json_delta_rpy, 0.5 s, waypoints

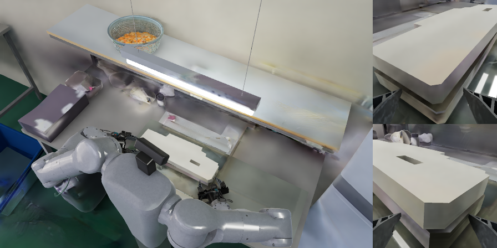R 347 -37 30, 59 74 -31, 78 -62 2, 72. L 286 355 27, 65 -62 -44, -69 -72 -1, 70. Camera -257 -386 1325, 49 39 -78, 62 -78 0

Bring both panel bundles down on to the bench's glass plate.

{"right": {"position": {"x": -3.8, "y": 5.2, "z": -11.9}, "rotation": {"roll": 1.5, "pitch": -0.1, "yaw": 1.8}, "grip": 1.00}, "left": {"position": {"x": -0.4, "y": -2.3, "z": -14.3}, "rotation": {"roll": -1.1, "pitch": -0.7, "yaw": -1.5}, "grip": 1.00}}
